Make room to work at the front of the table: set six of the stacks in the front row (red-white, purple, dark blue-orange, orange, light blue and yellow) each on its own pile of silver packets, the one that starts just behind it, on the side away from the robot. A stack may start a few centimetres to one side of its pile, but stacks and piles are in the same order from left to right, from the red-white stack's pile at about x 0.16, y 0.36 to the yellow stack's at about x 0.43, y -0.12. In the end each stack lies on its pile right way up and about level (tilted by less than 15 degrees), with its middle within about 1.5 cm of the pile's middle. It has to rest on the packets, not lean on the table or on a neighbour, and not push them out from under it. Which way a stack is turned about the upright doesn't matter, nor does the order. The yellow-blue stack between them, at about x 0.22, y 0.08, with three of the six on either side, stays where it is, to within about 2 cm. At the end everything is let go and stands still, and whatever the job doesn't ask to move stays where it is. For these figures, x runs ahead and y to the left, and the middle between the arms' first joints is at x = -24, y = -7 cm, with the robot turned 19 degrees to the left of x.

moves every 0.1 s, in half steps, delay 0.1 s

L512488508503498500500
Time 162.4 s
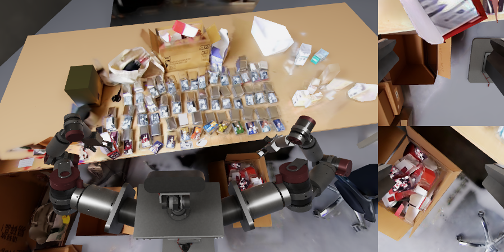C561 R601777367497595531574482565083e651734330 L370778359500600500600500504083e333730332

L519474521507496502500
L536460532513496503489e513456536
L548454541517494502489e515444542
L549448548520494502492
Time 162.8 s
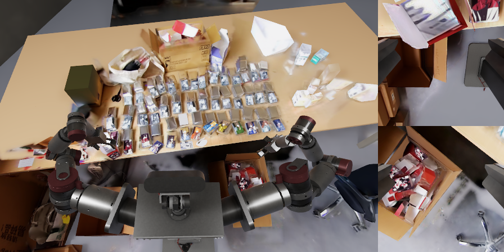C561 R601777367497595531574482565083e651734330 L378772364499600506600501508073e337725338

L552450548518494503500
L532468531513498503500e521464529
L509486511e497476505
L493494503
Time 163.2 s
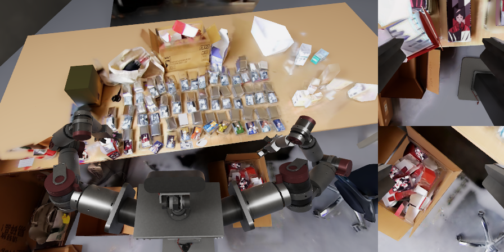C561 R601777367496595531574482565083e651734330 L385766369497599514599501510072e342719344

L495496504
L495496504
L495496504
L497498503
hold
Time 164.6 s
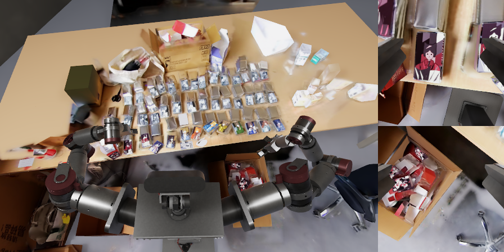C561 R601777367496595531574482565083e651734330 L403784388487594531596504529072e358726349

L582550542525502503500e564532503
L576538531521504501500e554528500
L560528521516504500500e542520497
L539516510510504500500e524512498
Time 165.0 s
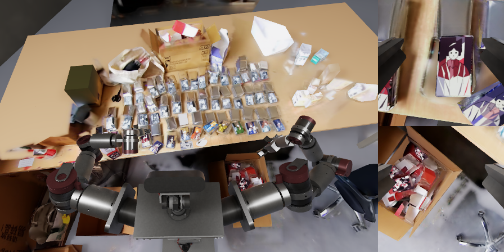C561 R601777367496595531574482565083e651734330 L418792396486588546596501528072e369731350

L515506503e509506498
hold
hold
hold
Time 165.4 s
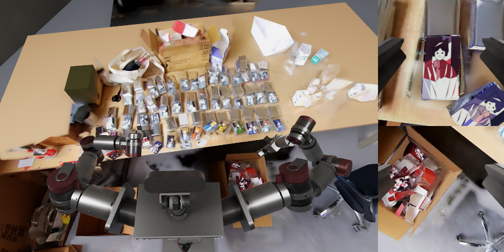C561 R601777367496595531574482565083e651734330 L420793396487587548596500527072e371733350

hold
L504504489
L507508479
L508516481
L506524485
L502528490
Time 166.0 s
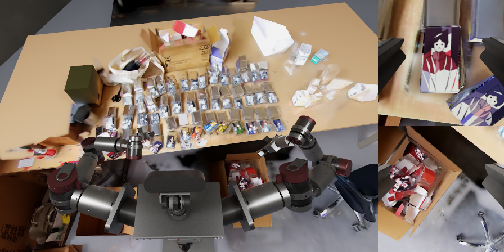C561 R601777367496595531574482565083e651734330 L421796393486587548596500527072e372735349

L502528493500498500500
L500528497
L500530500
L499530498
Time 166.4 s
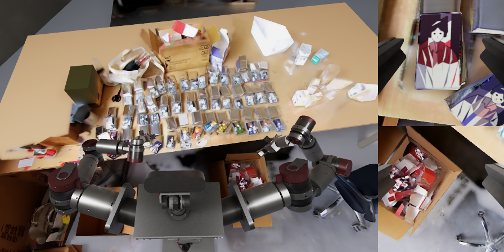C561 R601777367496595531574482565083e651734330 L422802392487587548596500527072e372737347

L499530498
L499526498
L499522498
L500512500500500500460
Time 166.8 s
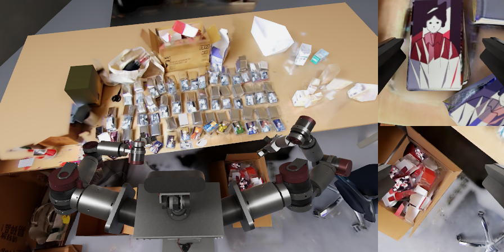C561 R601777367496595531574482565083e651734330 L423807391487587548596500527072e372739346

L498504501500500500460
L498502501500500500460
L500502500500500500460
L500500500500500500460
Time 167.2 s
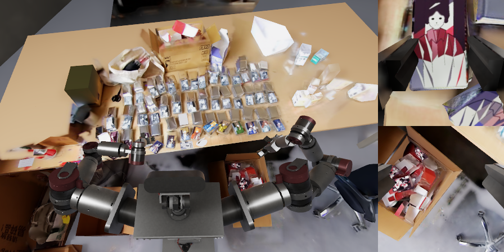C561 R601777367496595531574482565083e651734330 L422807392487587548596499527045e371740345

L499500498500500500460
L499486498
L498472501
L494464518500504500490
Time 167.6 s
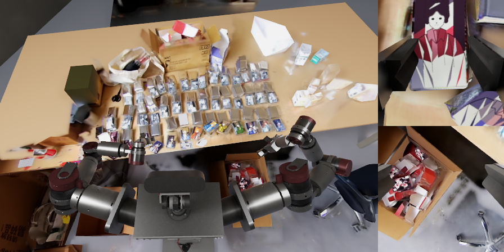C561 R601777367496595531574482565083e651734330 L422806392486587547596500528045e371738346

L489458537500508500490
L482460548500508500490
L482462551502508499490
L488478530
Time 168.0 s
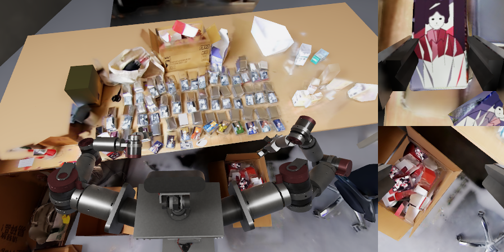C561 R601777367496595531574482565083e651734330 L420798400490587548598500520044e368734348

L493492511
hold
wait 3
L498504510500504500490
L493508521500508500490
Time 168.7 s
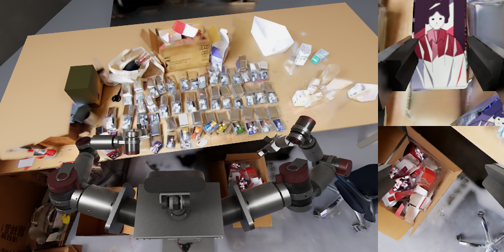C561 R601777367496595531574482565083e651734330 L419797402491587549598499519044e365732348

L489512524500508500490
L489512524500508500490
L490514523500508500490
L489516522500506500490
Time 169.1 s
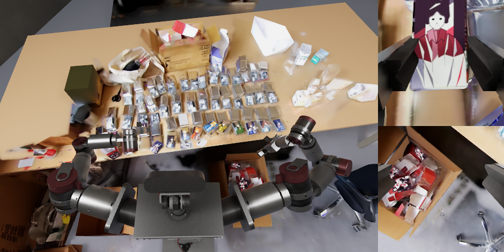C561 R601777367496595531574482565083e651734330 L418799407495587549599499512044e362732348

L491518518500506500490
L491522515
L495524507
L498522501
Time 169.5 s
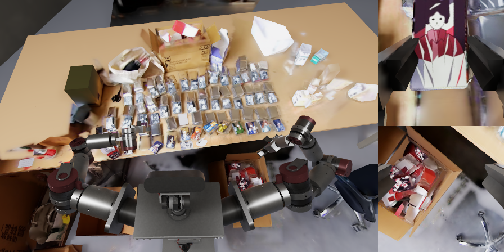C561 R601777367496595531574482565083e651734330 L416803410496587550600499509044e359732347

L500512500500502500515
L500502500500502500515
L502488496498502501513
L505474493500504500500
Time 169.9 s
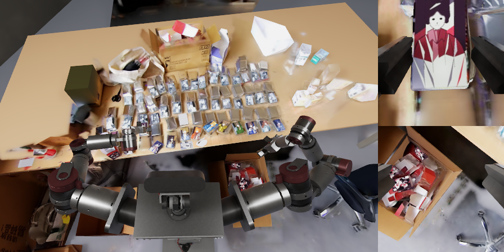C561 R601777367496595531574482565083e651734330 L416804410496587549600500509057e359732346

L522460477502518499515
L536454461503530500515
L521472475500518500510
L503492495
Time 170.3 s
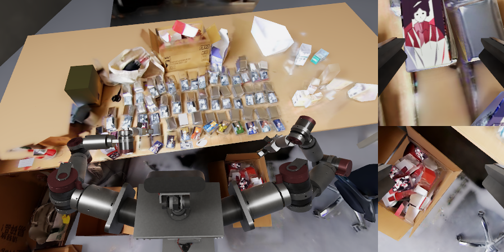C561 R601777367496595531574482565083e651734330 L422797404504587550600499494071e357730347

hold
hold
hold
L514504492501510502500e497502497
L545510464503536500500e487506490
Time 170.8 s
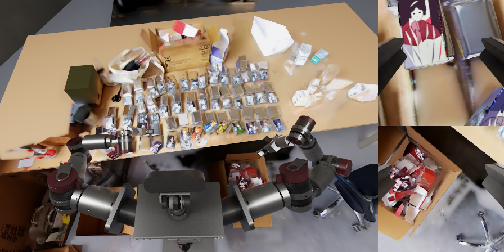C561 R601777367496595531574482565083e651734330 L422797404504587550600500492071e356730346

L579516429503560500500e473510483
L589518400502570499500e471512480
L583512395500566497500e472510481
L551508423500544497500e480506485
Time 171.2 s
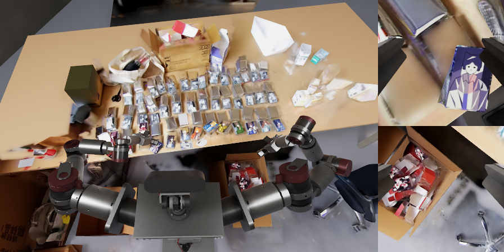C561 R601777367496595531574482565083e651734330 L440799386528585544584500446071e352732344

L519504467502516499500e489502493
L502502493
hold
hold
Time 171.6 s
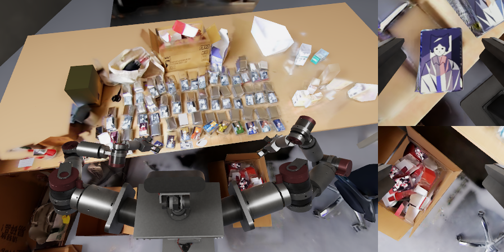C561 R601777367496595531574482565083e651734330 L442799382532585542580500440071e350732342

hold
L495508497
L491516495
L491522495
L493524495
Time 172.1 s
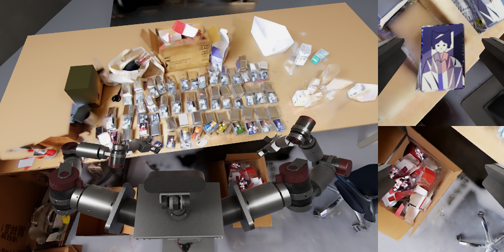C561 R601777367496595531574482565083e651734330 L441802381532585543580500440071e349734341

L497526497
L499528498e499526483
L499524498e501526482
L501522494
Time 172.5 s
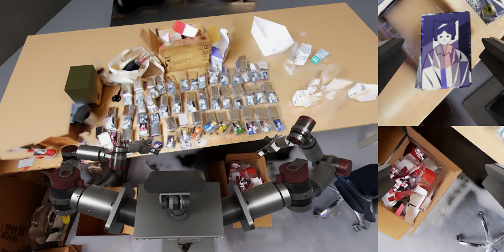C561 R601777367496595531574482565083e651734330 L440807381531585543580500441071e348736339

L500512497499500498460
L500504500499500498460
L500502500500500500460
L500500500500500500460
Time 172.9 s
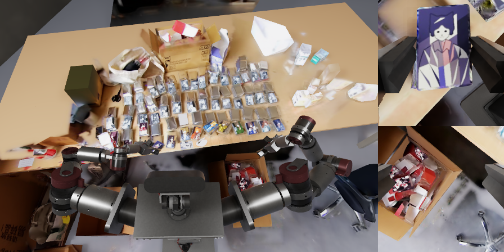C561 R601777367496595531574482565083e651734330 L441808380533585542580499440051e348738337

L500500500500500500460
L500500500500500500460
L499488511500492500490
L495476522500484500490
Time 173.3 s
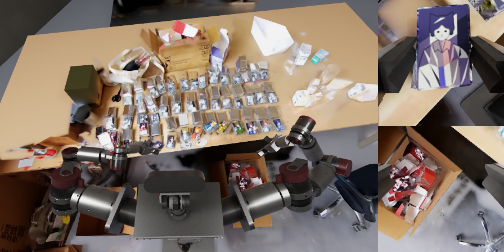C561 R601777367496595531574482565083e651734330 L440808381531585543582499443051e350738338

L496464539500474500490
L495456555500466500490
L498454561501464502490
L498456561503464500490e565494530
